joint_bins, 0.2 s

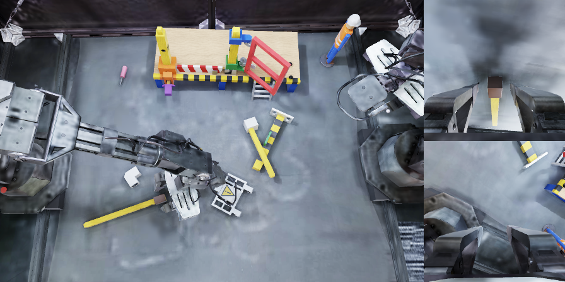R joints -34 -37 37 0 88 -61, 93 -326 211, 1 1 -100, 89 46 1, 32. L joints -4 30 8 -11 79 -18, -71 139 15, -15 46 -87, -95 -31 0, 39. Camera -177 20 787, 31 -1 -95, -3 -100 0

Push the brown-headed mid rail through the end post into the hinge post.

128 128 128 128 128 128 131 128 128 128 129 128 127 0
